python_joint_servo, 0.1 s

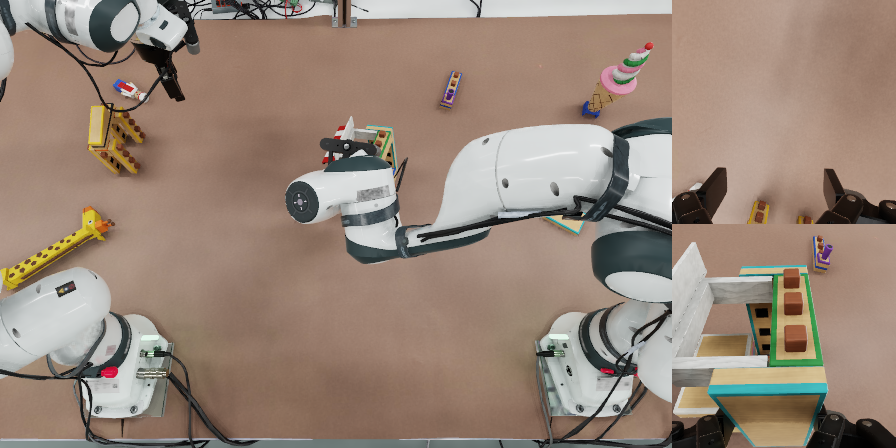R joints 61 27 6 -107 -46 114 107, 364 -44 131, 50 -37 -78, -29 -92 25, 65. L joints 31 15 -45 -114 14 124 49, 581 416 204, 0 0 -100, -94 -34 0, 82. Camera -89 23 1038, 35 1 -94, 0 -100 -1
right.servo_j([1.057, 0.469, 0.104, -1.860, -0.800, 1.995, 1.860])
right.gripper.move(0.065)
left.servo_j([0.535, 0.269, -0.785, -1.986, 0.253, 2.171, 0.854])
left.gripper.move(0.082)

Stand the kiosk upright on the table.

right.servo_j([1.102, 0.369, 0.065, -2.031, -1.041, 2.155, 2.095])
right.gripper.move(0.024)
